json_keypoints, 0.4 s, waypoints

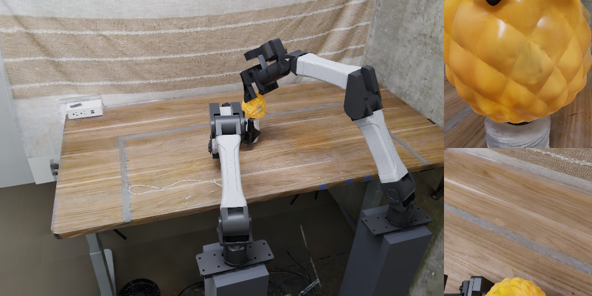R 534 11 182, 70 34 -62, 44 -90 1, 74. L 536 6 36, 44 -90 0, -90 -44 -1, 47. Camera -654 472 832, 79 -23 -57, -28 -96 0
{"right": {"points": [449.3, -29.7, 257.4, 513.2, 53.0, 182.0, 554.4, -31.5, 182.9]}, "left": {"points": [483.3, 114.5, 35.7, 505.4, -8.2, 35.8, 565.9, 21.1, 36.6]}}

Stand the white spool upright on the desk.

{"right": {"points": [447.0, -31.6, 269.3, 511.9, 51.8, 195.6, 553.2, -32.6, 196.2]}, "left": {"points": [484.0, 114.6, 36.5, 508.7, -6.6, 36.1, 563.1, 19.5, 36.3]}}
